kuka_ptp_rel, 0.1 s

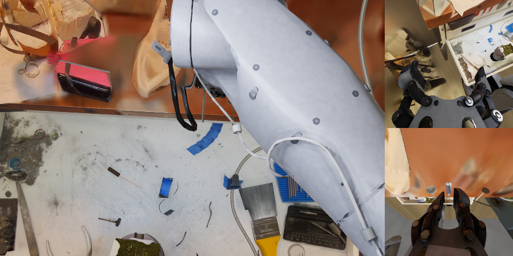R joints 35 -65 -30 -75 35 41 75, 498 -156 327, 5 0 -100, 3 -100 0, 20. L joints 122 -64 -163 -130 -2 -40 -81, 252 442 358, 74 -31 -60, -38 -92 0, 121. Camera 305 -179 998, 20 11 -97, 9 -99 -9

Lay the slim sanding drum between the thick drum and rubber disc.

R: PTP_REL {A1 2.17, A2 0.09, A3 0.35, A4 -2.64, A5 -0.43, A6 0.15, A7 0.46}
R: GRIP(35.9)
